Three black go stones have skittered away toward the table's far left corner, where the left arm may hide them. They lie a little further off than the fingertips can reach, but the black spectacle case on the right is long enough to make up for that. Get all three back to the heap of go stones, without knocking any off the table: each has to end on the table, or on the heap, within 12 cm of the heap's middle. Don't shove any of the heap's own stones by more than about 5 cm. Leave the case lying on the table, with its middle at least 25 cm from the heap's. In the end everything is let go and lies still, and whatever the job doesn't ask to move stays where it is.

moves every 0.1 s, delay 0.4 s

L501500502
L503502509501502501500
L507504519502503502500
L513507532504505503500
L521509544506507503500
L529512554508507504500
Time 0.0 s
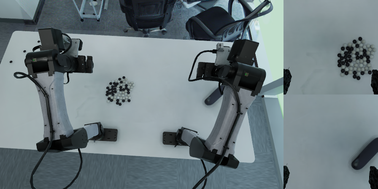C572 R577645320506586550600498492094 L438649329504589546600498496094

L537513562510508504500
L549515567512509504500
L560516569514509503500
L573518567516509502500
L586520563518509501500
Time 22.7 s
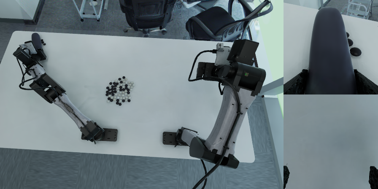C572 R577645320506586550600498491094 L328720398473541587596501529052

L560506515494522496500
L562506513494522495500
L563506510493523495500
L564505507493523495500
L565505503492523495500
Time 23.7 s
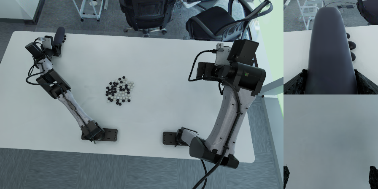C572 R577645320506586550600498491094 L358721410513541591599505484052

L565505482490524495500
L565505479490524495500
L565505476490523495500
L563505473490522495500
L561505469489521495500
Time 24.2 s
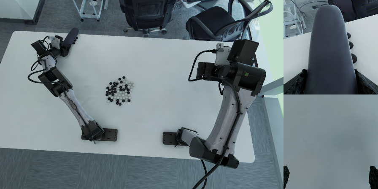C572 R577645320506586550600498491094 L374721410533542584592507461052

L559505467489520495500
L557505464489518495500
L557505462489516496500
L555504461489514496500
L553504461489512497500
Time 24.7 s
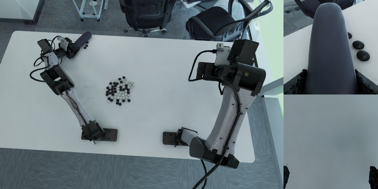C572 R577645320506586550600498491094 L393721404555544571576508436052

L550504461489510498500
L547503461490509499500
L544503462491507500500
L542503463492506501500
L539502464493506502500
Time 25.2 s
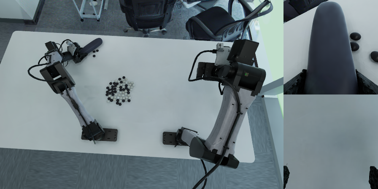C572 R577645320506586550600498491094 L409721394568544559563505423052

L537501465493506503500
L535501465494506504500
L535501463494506504500
L534501462495507504500
L533501462495507504500
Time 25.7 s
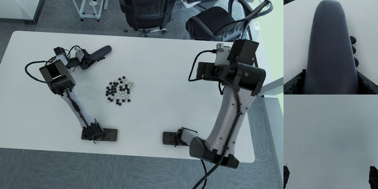C572 R577645320506586550600498491094 L424722381574544550556501417052

L532501461495508504500
L532501460495508504500
L530501461495509505500
L527500464495508505500
L524500468495507504500
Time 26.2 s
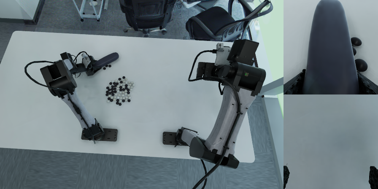C572 R577645320506586550600498491094 L434722370577545545550500413052

L518500473494506504500
L516500476495505504500
L515500476494505504500
L516501474494505503500
L515501477494505504500
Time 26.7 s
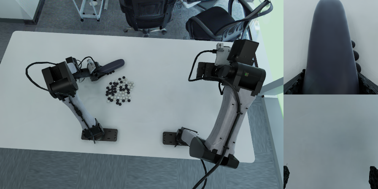C572 R577645320506586550600498491094 L444722359580546538542501409052

L514501477493505503500
L514501477493505503500
L515501476493505503500
L515501474492505503500
L513501476492504503500
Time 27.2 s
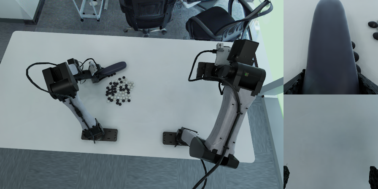C572 R577645320506586550600498491094 L447722356581546536539503408052

L511501479492503503500
L510501480491503502500
L509501481492503502500
L509501482492502502500
L509501482491502502500
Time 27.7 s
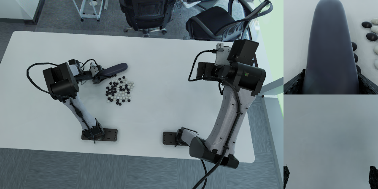C572 R577645320506586550600498491094 L448722354582546535537504407052

L508501483492502502500
L505501488493501501500
L502500492495500501500
L500500494496500500500
L500500495497500500500
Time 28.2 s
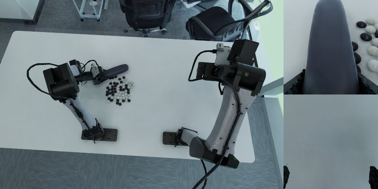C572 R577645320506586550600498491094 L450722351581548532535503407052

L500500497
hold
hold
hold
hold
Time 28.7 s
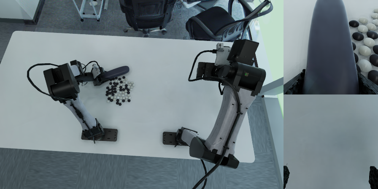C572 R577645320506586550600498491094 L451722349581550530534500406052

hold
L495499511499497499500
L490499523499494499500
L483499533499491499500
L477500542501489500500
L471500545504487500500
L468500545506486500500
L461501545507484500500
L455501545508482501500
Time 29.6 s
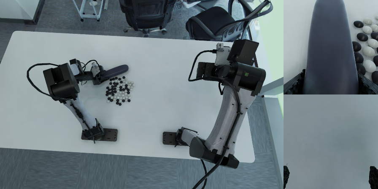C572 R577645320506586550600498491094 L449722352580552530538495408052

L452502545508481501500
L451502545508481502500
L450502545508481502500
L449502544507481503500
L449502543507480503500
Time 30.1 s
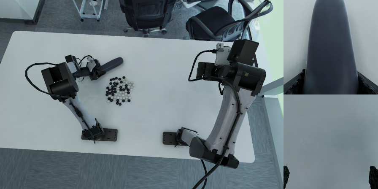C572 R577645320506586550600498491094 L441722361575553541552492415052

L448502543507480503500
L459503534507485503500
L469502527507490503500
L479503520507494502528
L483503517507496502528
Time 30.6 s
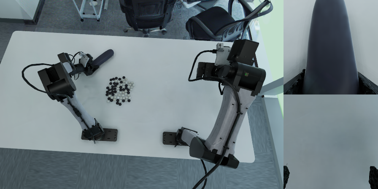C572 R577645320506586550600498491094 L428722372564553555569492428052

L484503516507497502515
L485504514506498502500
L488503511505498502500
L493503507504499502500
L492492499502499502509
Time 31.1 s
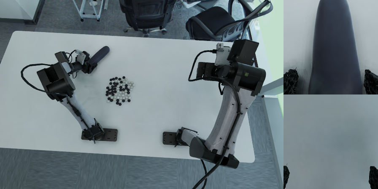C572 R577645320506586550600498491094 L423722376558553562575494434079

L489482491501499501509
L487471486500498501510
L486460483500498502506
L489448482499496503500
L495437485501496503500
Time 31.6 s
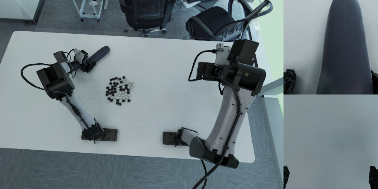C572 R577645320506586550600498491094 L419722379556551565577498436085

L499429488502495504500
L501428488502494504500
L504444490502496502500
L506461491
L509474493
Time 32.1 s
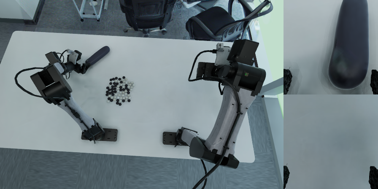C572 R577645320506586550600498491094 L412718374550557566582495443093

L510478494503503499500
L510476496505504500500
L510474497506504500500
L509474499506504501500
L507475501506504501500
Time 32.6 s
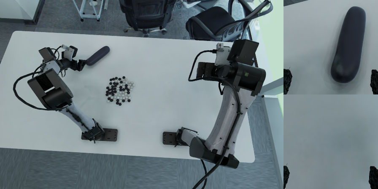C572 R577645320506586550600498491094 L409706372542560568586496450093

L506482502505503500500
L505491502504503500500
L503497502
L501499501
hold
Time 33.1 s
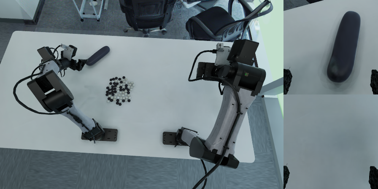C572 R577645320506586550600498491094 L411701371543559569586497449093

hold
hold
hold
hold
hold
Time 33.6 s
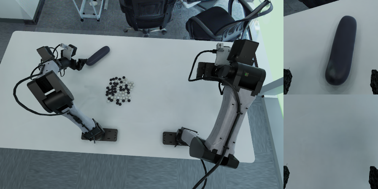C572 R577645320506586550600498491094 L412699371545557569585497447093

hold
hold
hold
hold
hold
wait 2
